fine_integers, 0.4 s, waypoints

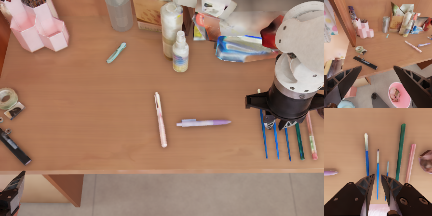R 474 -200 12, -5 0 -100, -2 -100 0, 16. L 352 307 99, 78 -21 -59, -26 -97 -1, 80. Camera 153 1 703, 47 4 -88, 1 -100 -4
47372,-19977,1235,-31366,246,795,1552,35206,30727,9930,26823,-3588,13583,7960

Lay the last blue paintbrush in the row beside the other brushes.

46977,-20292,4343,-31357,222,838,1610,35206,30727,9930,26823,-3588,13583,7960
